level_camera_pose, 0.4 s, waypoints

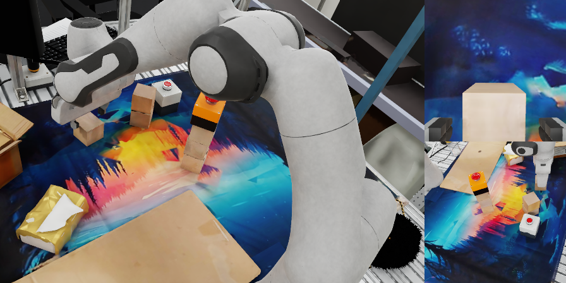R -178 716 757, 2 100 -1, 61 0 80, 76. Camera 789, 16 68 71, 97 -23 0
R456679439502600499561500580076

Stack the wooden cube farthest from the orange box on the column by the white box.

R456687439500600499562501579072
